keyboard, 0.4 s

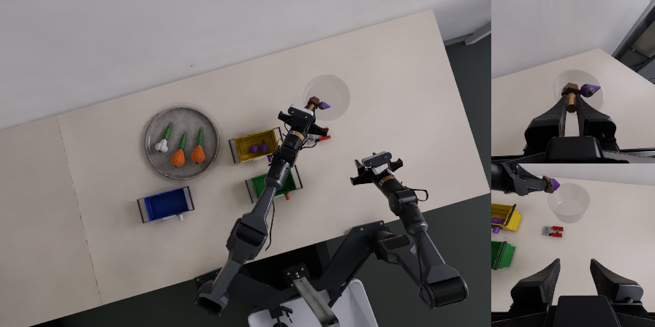R 393 1330 61, -21 82 54, 93 0 36, 55. L 216 1349 229, 42 54 73, 90 -20 -38, 15. Camera 1481, 0 100 4, 100 0 0

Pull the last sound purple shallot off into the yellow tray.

L> d18 f5 s6 i3 e5 j4 x15
